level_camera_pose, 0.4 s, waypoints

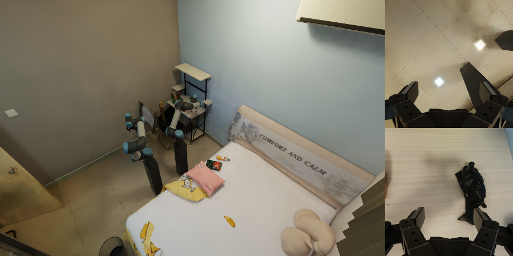R -3 1809 2610, -11 88 47, 84 -17 52, 68. L -791 1614 1706, 1 100 3, 100 -1 -3, 85. Camera 2666, -1 67 74, 100 1 0
R499952902489588547584483552068 L302903677501600503600499497085

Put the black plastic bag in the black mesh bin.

R512952919484589542574483565085 L302904676
